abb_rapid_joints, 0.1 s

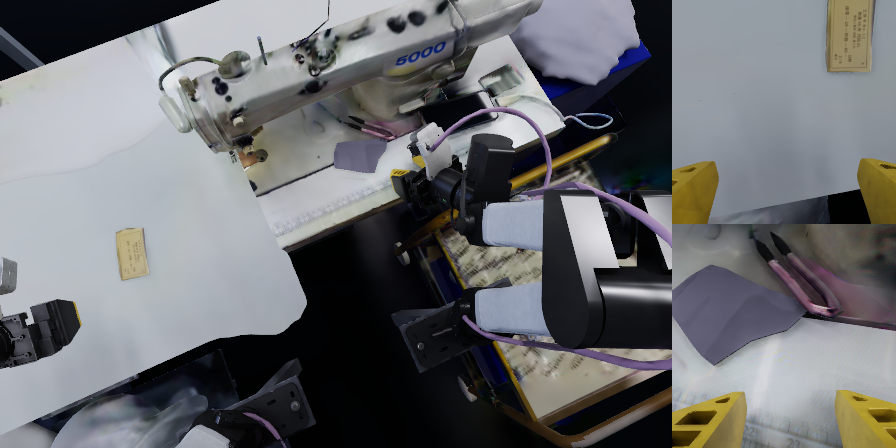R joints -25 90 14 30 -34 -23, 294 -236 17, 75 26 -61, 25 -96 -10, 46. L joints 41 90 71 -61 14 50, 264 375 144, 29 -7 -95, -18 -98 2, 73. Camera 106 -7 704, 20 -9 -98, -41 -91 0
T_ROB_R: MoveAbsJ [-24.8,90.5,13.9,29.6,-33.6,-23.1], vmax, fine, tool0;
T_ROB_R: g_MoveTo 46.4;
T_ROB_L: MoveAbsJ [40.6,90.1,71.5,-60.9,13.9,49.7], vmax, fine, tool0;
T_ROB_L: g_MoveTo 73.4;

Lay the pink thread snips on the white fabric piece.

T_ROB_R: MoveAbsJ [-25.3,88.6,15.6,33.8,-34.9,-24.2], vmax, fine, tool0;
T_ROB_R: g_MoveTo 45.9;
T_ROB_L: g_MoveTo 74.1;
